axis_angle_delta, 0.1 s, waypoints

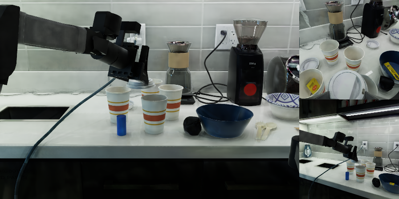R 580 50 170, 92 5 -38, 5 -100 1, 68. Camera -123 -501 374, 78 56 -28, 58 -81 0

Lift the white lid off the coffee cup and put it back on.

position: -5.5 5.3 2.7; rotation: 0.04 -0.33 -0.94 2.8; gripper: 6.4
